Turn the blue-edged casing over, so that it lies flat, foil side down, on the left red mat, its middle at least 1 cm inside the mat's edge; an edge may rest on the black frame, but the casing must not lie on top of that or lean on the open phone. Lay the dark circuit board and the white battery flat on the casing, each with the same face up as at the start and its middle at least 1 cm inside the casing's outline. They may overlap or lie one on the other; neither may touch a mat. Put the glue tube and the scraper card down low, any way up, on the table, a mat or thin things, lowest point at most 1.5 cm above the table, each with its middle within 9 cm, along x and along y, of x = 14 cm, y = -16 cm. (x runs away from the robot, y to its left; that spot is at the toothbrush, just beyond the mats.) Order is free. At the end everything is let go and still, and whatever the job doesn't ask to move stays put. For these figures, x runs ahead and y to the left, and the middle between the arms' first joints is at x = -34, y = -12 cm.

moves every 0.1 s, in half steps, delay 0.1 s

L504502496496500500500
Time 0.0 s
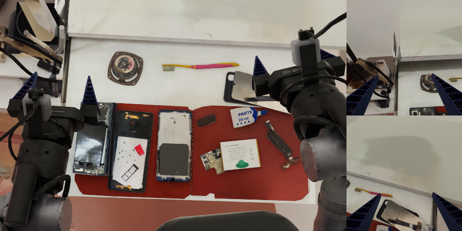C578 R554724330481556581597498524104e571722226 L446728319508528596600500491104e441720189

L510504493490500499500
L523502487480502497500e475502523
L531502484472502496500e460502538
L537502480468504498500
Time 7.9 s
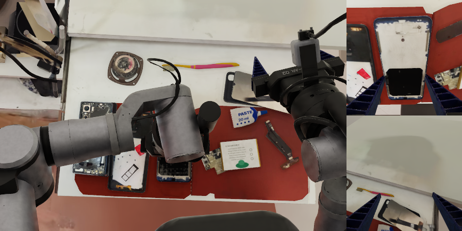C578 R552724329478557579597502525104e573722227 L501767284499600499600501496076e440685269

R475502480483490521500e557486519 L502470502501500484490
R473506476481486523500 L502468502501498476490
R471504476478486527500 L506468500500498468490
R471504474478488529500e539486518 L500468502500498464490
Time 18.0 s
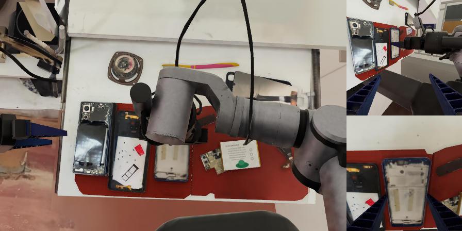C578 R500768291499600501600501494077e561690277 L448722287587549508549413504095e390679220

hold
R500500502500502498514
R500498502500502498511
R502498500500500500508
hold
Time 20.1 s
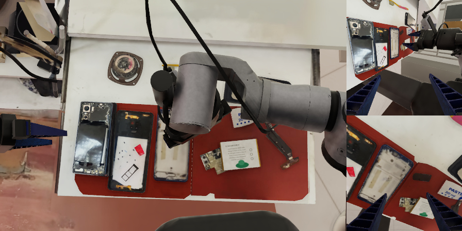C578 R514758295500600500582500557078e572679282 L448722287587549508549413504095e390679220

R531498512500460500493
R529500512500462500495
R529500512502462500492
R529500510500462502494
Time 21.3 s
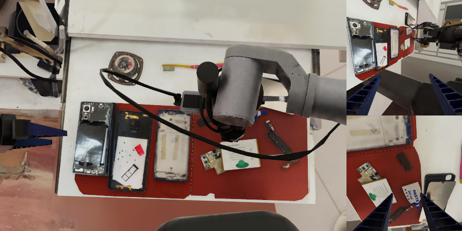C578 R534758302500600500510500599055e587672280 L448722287587549508549413504095e390679220

R518504505500476500500
R514504505500480500500e512508493
R512506505500484500500e512508493
R512506503500486500500
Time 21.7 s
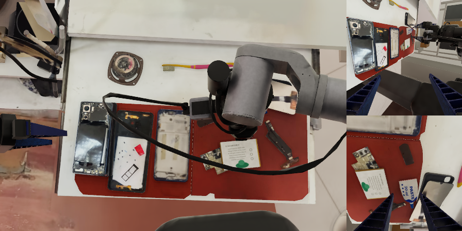C578 R537759303501600499495501600054e590671279 L448722287587549508549413504095e390679220

R512504505502486500500
R508504502502492500500
R506504502500492500500
R506504502500488502500
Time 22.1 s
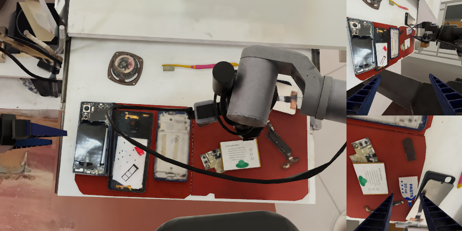C578 R539759303501600500487500599054e591671278 L448722287587549508549413504095e390679220

R506504502500494502500
hold
hold
hold
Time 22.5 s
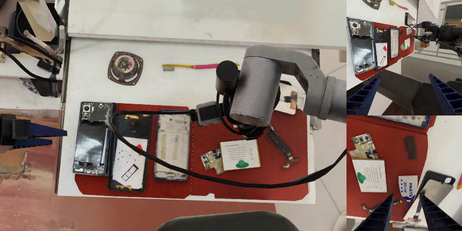C578 R540760304500600500484500599054e592671278 L448722287587549508549413504095e390679220

R500506500
R502510502
R502512502
R500510502
R500510502
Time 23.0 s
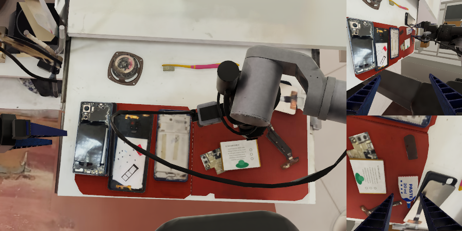C578 R540762304500600499484501599054e592672278 L448722287587549508549413504095e390679220

R500512502
R500514502
R500512500
R500510502
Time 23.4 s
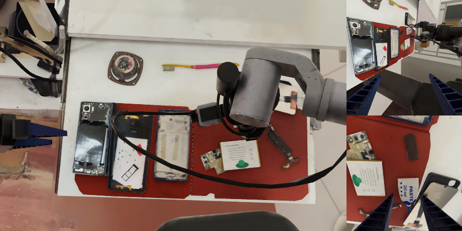C578 R540764304500600499484501599054e592673278 L448722287587549508549413504095e390679220

R498512502
R498514502
R500510500
R500508500
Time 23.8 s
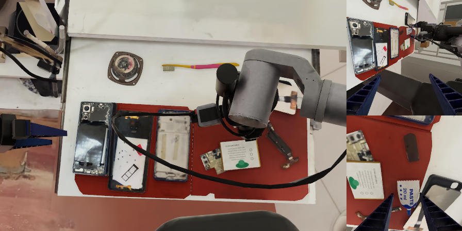C578 R540766304500600499484501599054e591674277 L448722287587549508549413504095e390679220

R500508502
R500508502
R500508502
R498504500502498502470
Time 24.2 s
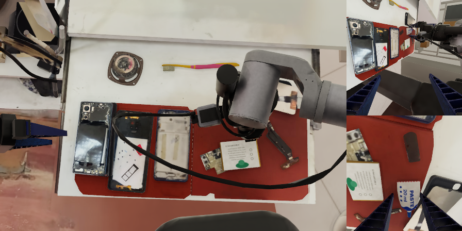C578 R540767304500600499484501599054e591675277 L448722287587549508549413504095e390679220

R498502500502498502470
R500500500500500500482
R500500502500500500482
R500500502500500500482
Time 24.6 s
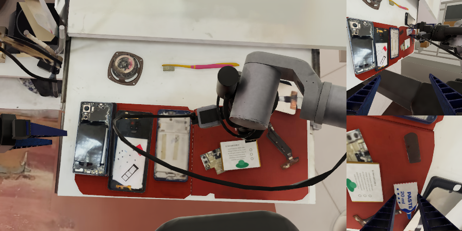C578 R540768304500600500484500599042e592675277 L448722287587549508549413504095e390679220

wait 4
R500494500
R500486500
R488472505
R477462513502500498490
R456466525504500500490
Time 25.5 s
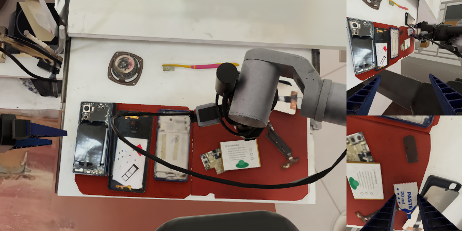C578 R538763305500600500483500599042e589674279 L448722287587549508549413504095e390679220

R444476531504500500490
R452484525
R452492527504500498490
R446500533
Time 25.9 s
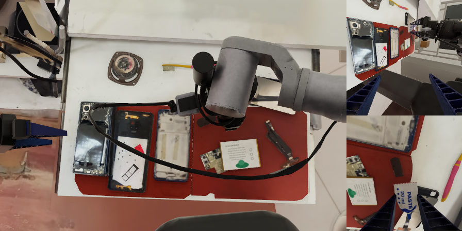C578 R527760311499600503483497599042e580673282 L448722287587549508549413504095e390679220

R444502533504500498490
R473502520
R479508515504500498490e472514498
R475514517
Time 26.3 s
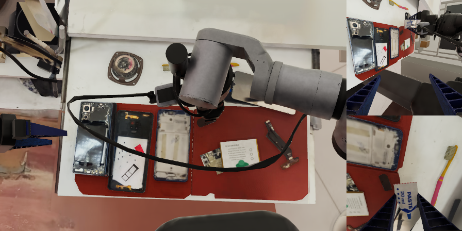C578 R518761316500600506483494598042e570674283 L448722287587549508549413504095e390679220

R473516510
R481510515
R487506511
R492508508
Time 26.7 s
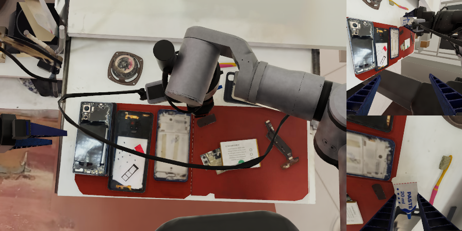C578 R514763318500600506483495598042e565677283 L448722287587549508549413504095e390679220

R494512506502500500490
R494512504
R498512502
R496512502
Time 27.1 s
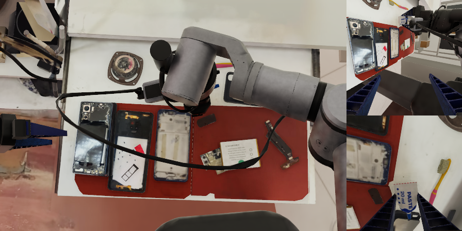C578 R513766319500600506483494598042e563677283 L448722287587549508549413504095e390679220

R498508502
R500508500
R500510500
R500508500
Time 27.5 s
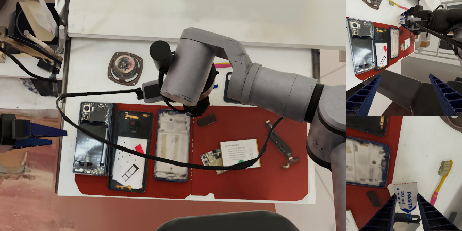C578 R512767319500600506483494598042e562678283 L448722287587549508549413504095e390679220

hold
hold
hold
R500500500502500500514
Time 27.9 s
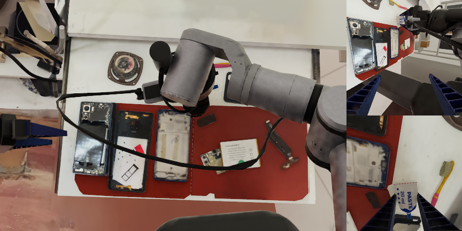C578 R512768319500600506483494598042e562679282 L448722287587549508549413504095e390679220

R500500500502500500511
R500500500500500500508
hold
hold
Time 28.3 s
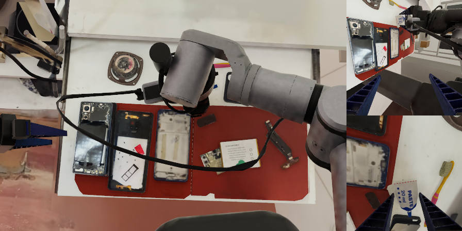C578 R513768319500600507483493598051e562679282 L448722287587549508549413504095e390679220

hold
R498492498
R500486498
R509470488
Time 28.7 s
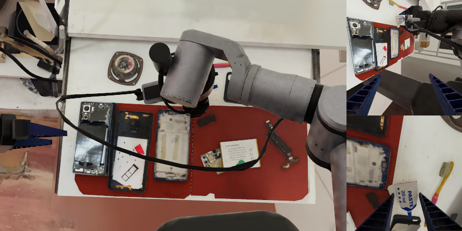C578 R512767319500600507483493598051e564678283 L448722287587549508549413504095e390679220

R518460475
R526462459498502500506
R535470448496502500506
R531480454
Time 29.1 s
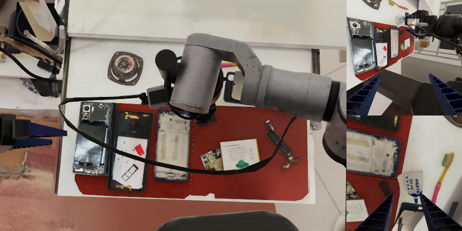C578 R517759312500600506485494599056e571675283 L448722287587549508549413504095e390679220

R531490452498500500509
R537496444496502500509
R544498440496502498505
R542500440498502498509
